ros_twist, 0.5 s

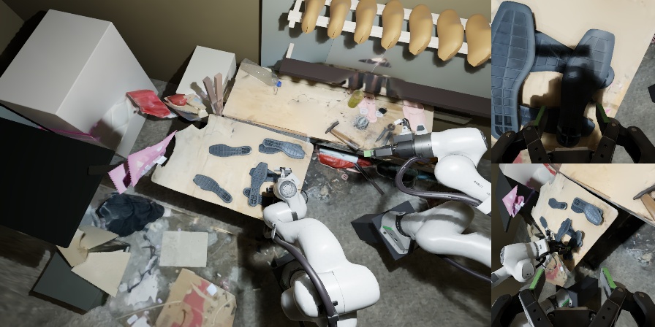R 401 -155 392, 36 60 -72, -1 -77 -64, 86. L 430 191 67, 7 -7 -99, -44 -90 3, 74. Camera 380 416 1349, 20 -10 -98, -43 -90 0

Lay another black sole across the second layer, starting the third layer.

right_twist: {linear: {x: 0.000, y: 0.000, z: 0.000}, angular: {x: 0.00, y: 0.00, z: 0.00}}
right_gripper: {position: 0.085}
left_twist: {linear: {x: 0.100, y: -0.057, z: 0.019}, angular: {x: 0.01, y: 0.05, z: 0.70}}
left_gripper: {position: 0.074}
